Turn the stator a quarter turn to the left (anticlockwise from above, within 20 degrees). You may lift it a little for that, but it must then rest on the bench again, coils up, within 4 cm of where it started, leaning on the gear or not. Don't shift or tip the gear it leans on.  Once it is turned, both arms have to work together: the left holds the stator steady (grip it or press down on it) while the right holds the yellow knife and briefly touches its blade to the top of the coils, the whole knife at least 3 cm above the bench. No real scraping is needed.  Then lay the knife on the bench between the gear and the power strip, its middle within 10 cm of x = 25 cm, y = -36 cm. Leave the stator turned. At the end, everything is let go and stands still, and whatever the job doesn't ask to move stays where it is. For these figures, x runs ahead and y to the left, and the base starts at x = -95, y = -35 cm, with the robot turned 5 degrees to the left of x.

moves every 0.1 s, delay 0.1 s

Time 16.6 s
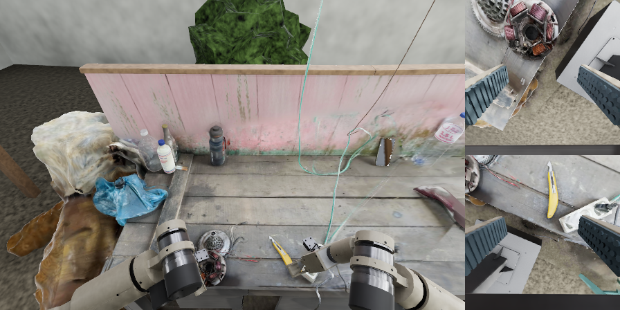C540 R552663316487595529591500540076e608622266 L474674312501599513550511414077e425619268 E500541

B520502500
B520502500
B520502500
B519502500
B519501500
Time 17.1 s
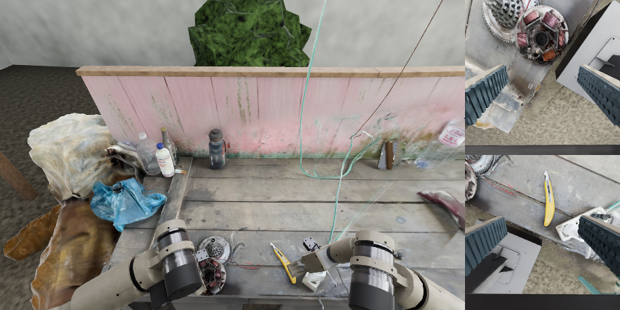C541 R552667320487595529592500540076e608626269 L474678317501599513549511414077e425623272 E500541

B519501500
B520501500
B520502500
B520502500
B515502500
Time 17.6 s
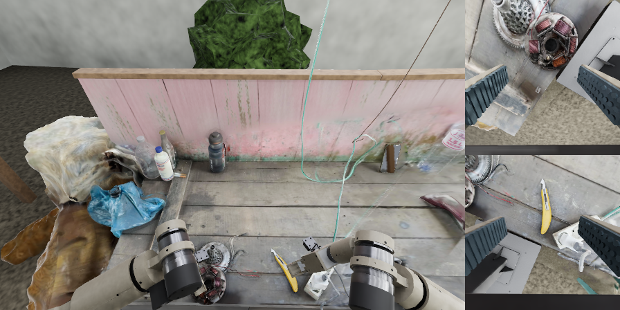C541 R552671324487595529591500541076e608629273 L474681319501599513550511414077e425627274 E500541

B510501500
B505501500
hold
hold
hold
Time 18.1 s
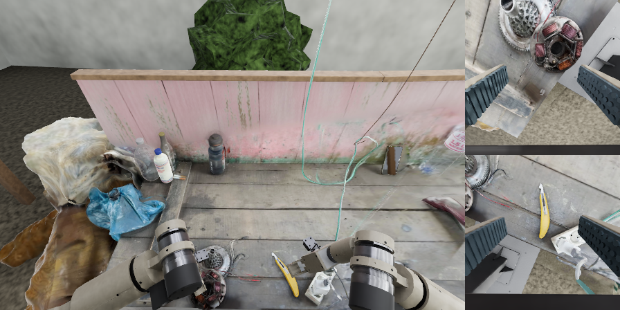C542 R548668320487595529592500540076e604627269 L470679316501599513549511414077e420624272 E500541

R499506502500500500472 L501502501500500500469
R499512503500499500472 L502505501500500500469
R500513502500499499480 L502505501500499501477
R500511501 L501504501500499501495
R500511502 L502504501
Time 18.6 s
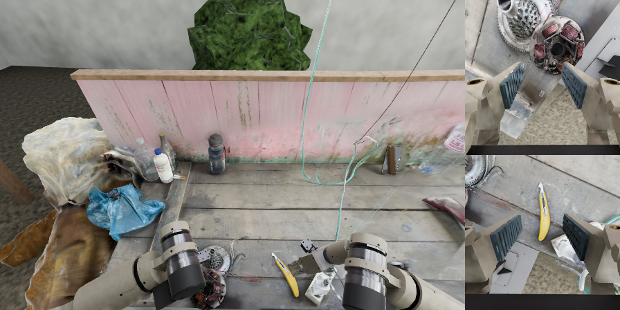C542 R547673321488595529591500540048e605627267 L470681317501599513550511414046e421624272 E500541

R500512503 L502505501
R500513502 L502505502
R500514502 L502505502
R500514502500499500500 L502506501
R500513502 L502506501500499500500
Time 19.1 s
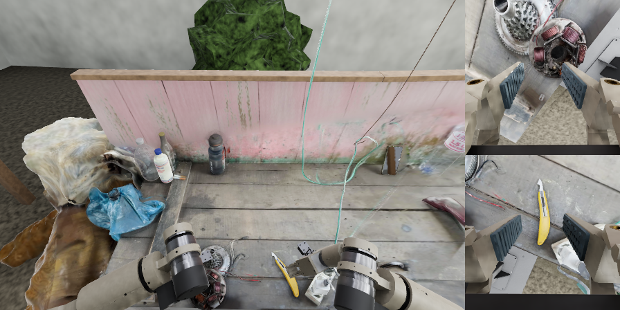C542 R547680322487595529591500541048e606628266 L472684317501599513550511414046e421623272 E500541

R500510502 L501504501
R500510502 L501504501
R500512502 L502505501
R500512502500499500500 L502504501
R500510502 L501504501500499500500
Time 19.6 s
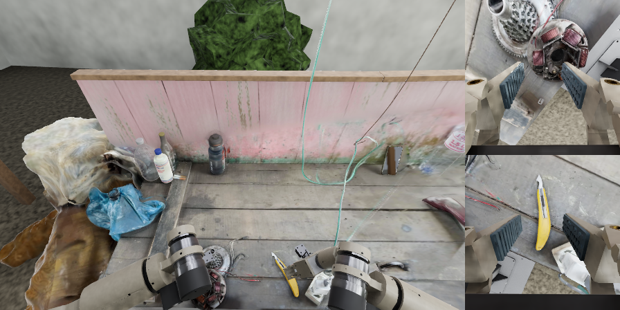C542 R547686323487595529591500541048e606629264 L472686318500599513550511414046e422623272 E500541

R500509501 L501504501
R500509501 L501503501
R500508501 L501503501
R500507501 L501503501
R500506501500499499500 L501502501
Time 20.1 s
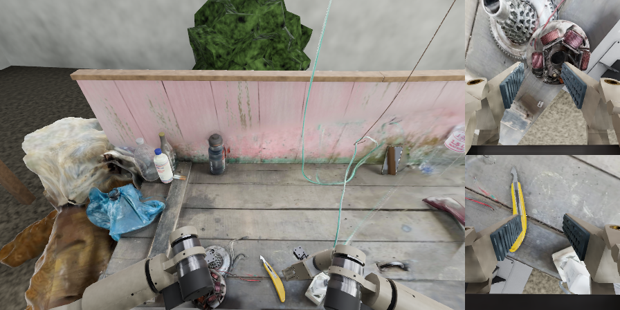C542 R546691324487595529591500542048e607629264 L473688318500599513551511415046e422623272 E500541

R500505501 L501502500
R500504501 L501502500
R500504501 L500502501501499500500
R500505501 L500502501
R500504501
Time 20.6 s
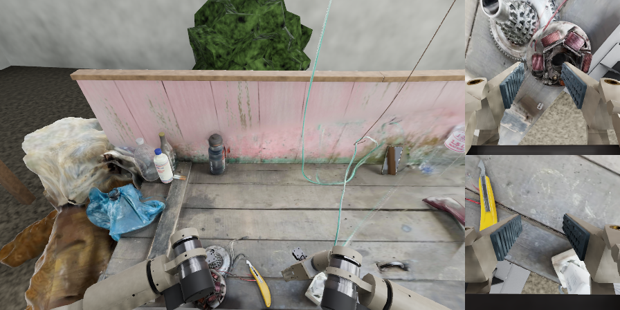C542 R547694325487595529590499543048e606629264 L474689319500599514551512415046e422623271 E500541

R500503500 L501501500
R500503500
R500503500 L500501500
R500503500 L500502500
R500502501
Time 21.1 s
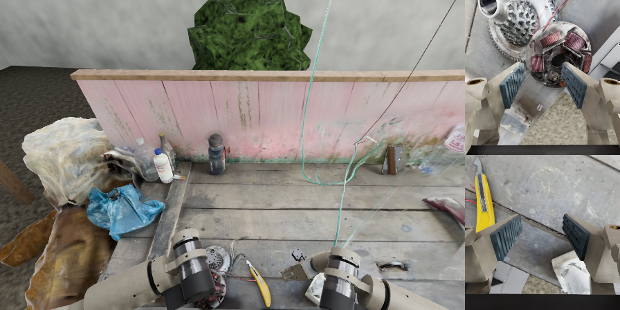C542 R546695325487595528590499543048e606630263 L474690319500599514551512415046e422623271 E500541

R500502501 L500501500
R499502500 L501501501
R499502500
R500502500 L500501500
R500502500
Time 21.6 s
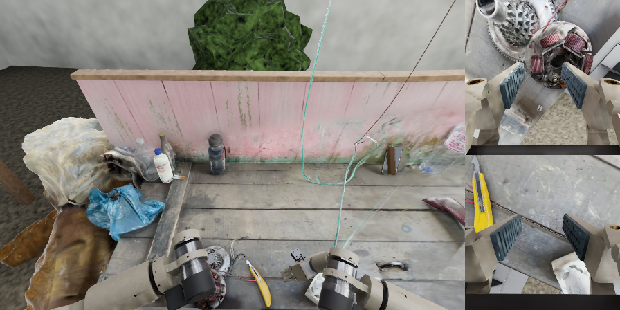C542 R546696325487595528590499543048e606630263 L474690319500599514551512415046e422623271 E500541

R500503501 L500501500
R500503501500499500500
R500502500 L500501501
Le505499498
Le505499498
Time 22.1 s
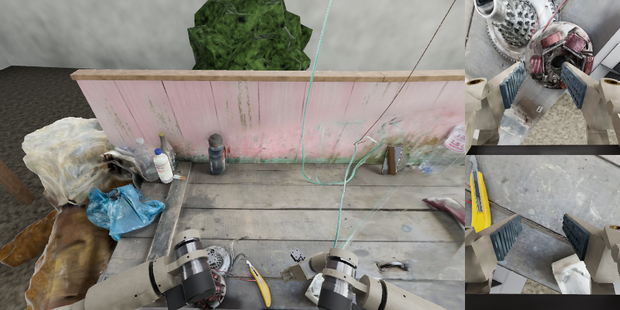C542 R546697326487595528590499543048e606630263 L474691319500599514552512415046e422623271 E500541

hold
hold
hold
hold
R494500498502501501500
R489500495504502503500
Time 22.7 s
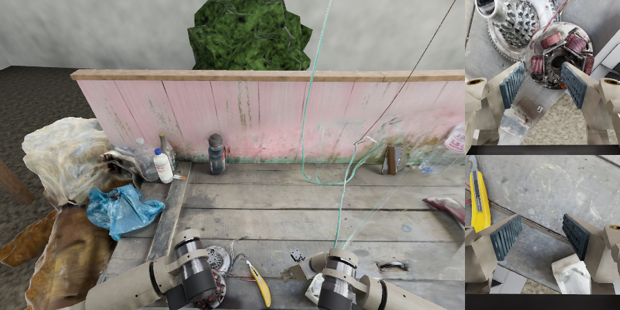C542 R545698326487594530590499543048e606630262 L474691319500599514552512415046e423623271 E500541

R488500493505501503500
R489500494505501502500
R489500494505502502500
R488500493505502502500
R487501493505502503500
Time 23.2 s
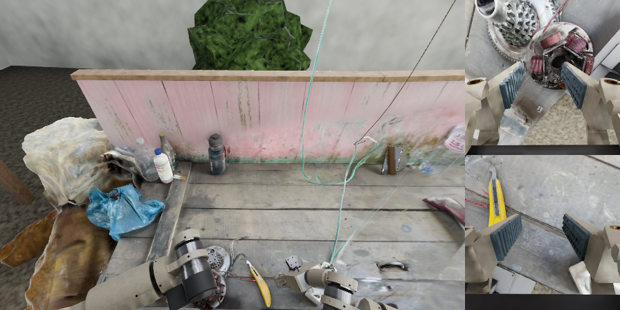C542 R539697322484590540592499540048e605633255 L474691319500599514552512415046e423623271 E500541

R488500494505502503500
R492500495503501501500
R492500496503501501500
R491500495504501502500
R492500495504501502500
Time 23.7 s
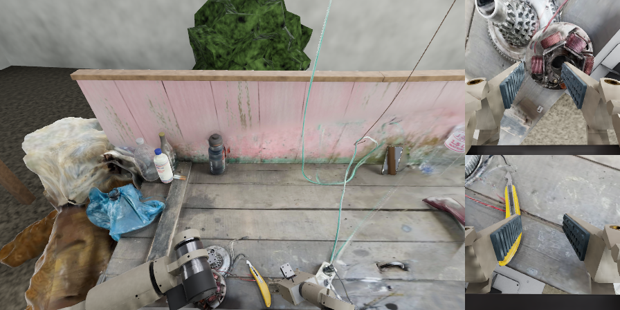C542 R533697320481586548593499537048e603635250 L474691319500599514552512415046e423623271 E500541

R493500496503501502500
R493501496503501501500
R493500496503501501500
R494500496502501502500
R495500498
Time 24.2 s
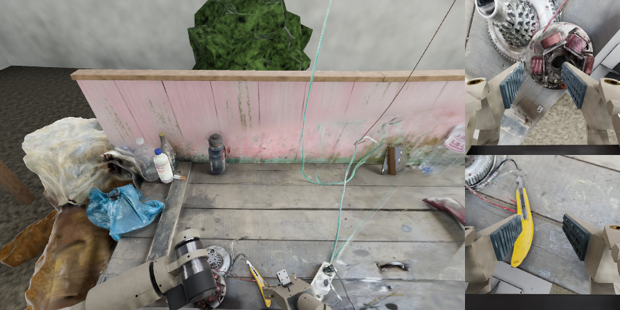C542 R530697318480582553594500535048e602636245 L474691319500599514552512415046e423623271 E500541

R495500498502501501500
R496500498
R497500497501500500500
R496499498502501501500
R497500499
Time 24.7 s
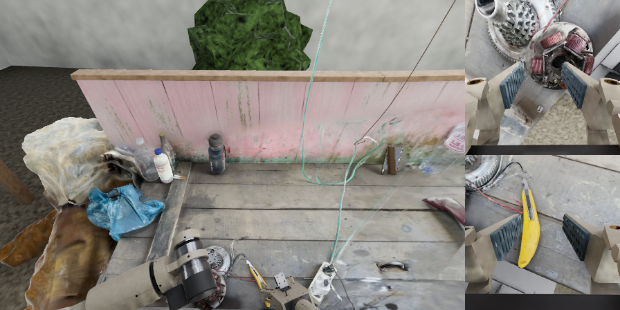C542 R528697317480580556594500534048e601636243 L474691319500599514552512415046e423623271 E500541

R497500499
R497500499501500500500
R498500499502500501500
R498500498
R498500498
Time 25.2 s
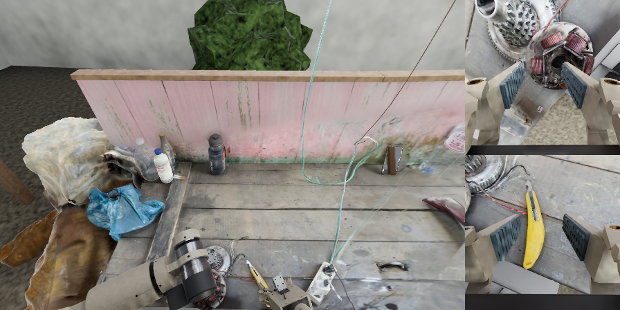C542 R526697317479579558594500534048e601637242 L474691319500599514552512415046e423623271 E500541

R498500499501501500500
R498500499
R497500499501500501500
R498499499
R499500499501501500500
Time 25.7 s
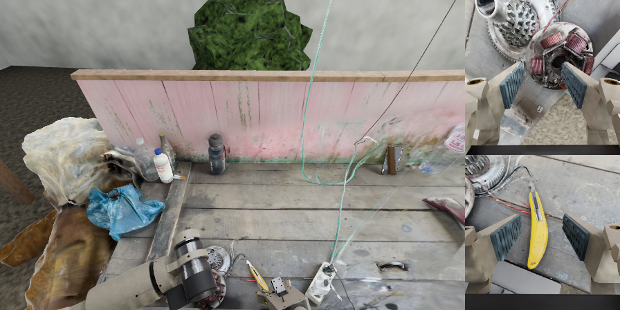C542 R525697316479578559594500534048e600637241 L474691319500599514552512415046e423623271 E500541

R498500499
R497500499
hold
hold
hold
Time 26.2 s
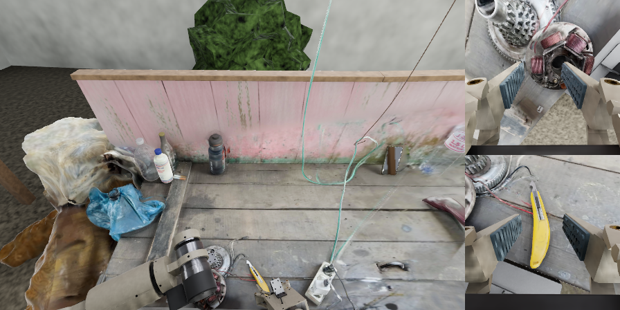C542 R524697316479577560594500533048e599637240 L474691319500599514552512415046e423623271 E500541

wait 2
R499503500501501501500 L501504500
R499506500 L501507500499500500500
R499507500 L500507500
R499505500501501500500 L500506501500501500500
R500504500 L500505501
R500505500 L500505500
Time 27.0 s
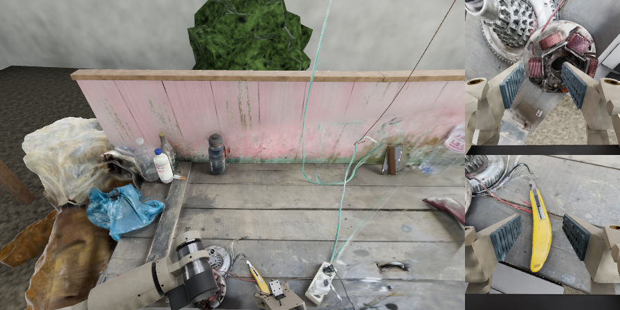C542 R524700316479576562595500531048e599637240 L474694319500599513551511415046e423623271 E500541

R500504500 L500505500
R500503500 L499504501
R500503500 L499504501
R500503500 L500504500
R500503500 L500503500
